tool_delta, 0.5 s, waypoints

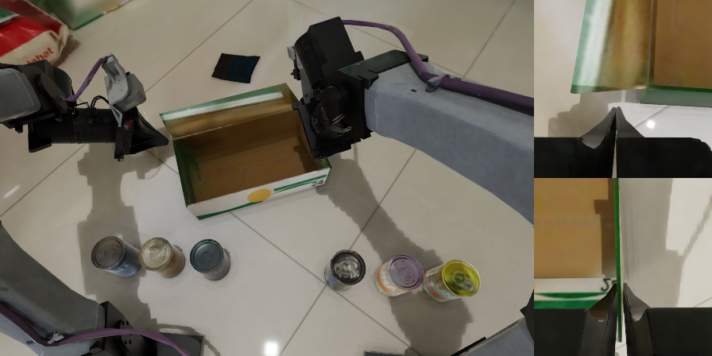R 79 493 297, -10 91 41, 95 -3 30, 5. L -221 503 335, 82 49 31, 36 -1 -93, 0. Camera 577, -3 90 44, 100 4 0

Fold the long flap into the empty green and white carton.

R500501500499500501495 L536493510494500502500
